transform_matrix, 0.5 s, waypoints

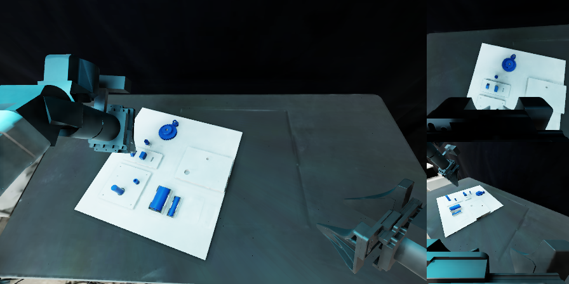R 298 -198 161, 69 49 -53, 58 -81 0, 73. L 452 254 124, 45 -1 -89, -6 -100 -2, 29. Camera 238 19 530, 51 4 -86, 3 -100 -3
right matrix: 0.431 0.583 0.688 0.298 0.309 -0.812 0.495 -0.198 0.848 -0.001 -0.530 0.161; gripper: 0.073
left matrix: 0.891 -0.062 0.450 0.452 -0.065 -0.998 -0.009 0.254 0.449 -0.021 -0.893 0.124; gripper: 0.029

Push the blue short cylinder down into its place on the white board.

right matrix: 0.440 0.578 0.688 0.298 0.307 -0.816 0.490 -0.197 0.844 -0.004 -0.536 0.161
left matrix: 0.871 -0.061 0.487 0.450 -0.065 -0.998 -0.009 0.254 0.487 -0.024 -0.873 0.139
